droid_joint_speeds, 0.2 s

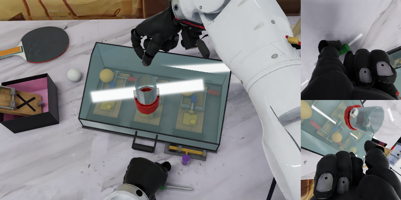R joints -32 -94 66 -34 -41 -18 64, 553 33 176, -61 36 -71, -79 -22 57, 36, tips -60 -107 191, -49 -154 203, -50 -116 104, -25 -109 113, -14 -107 107. L joints 102 -68 -45 -112 96 14 -39, 295 19 19, -1 -18 -98, 100 -6 0, 24, tips -19 119 208, -7 141 206, -23 116 122, -2 109 119, 11 106 111. Camera 158 -5 698, 47 4 -88, 2 -100 -4

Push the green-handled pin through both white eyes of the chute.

[0.00, 0.00, 0.00, 0.00, 0.00, 0.00, 0.00, 0.58, 0.000, 0.000, 0.000, 0.000, 0.000, 0.000, 0.000, 0.000, 0.000, 0.000, 0.000, 0.000, 0.000, 0.000, 0.000, -0.02, -0.04, 0.02, 0.04, 0.02, 0.01, 0.01, 1.00, 0.019, 0.021, -0.012, 0.009, -0.029, -0.021, 0.000, 0.000, 0.000, 0.000, 0.000, 0.000, 0.000, 0.000, 0.000]
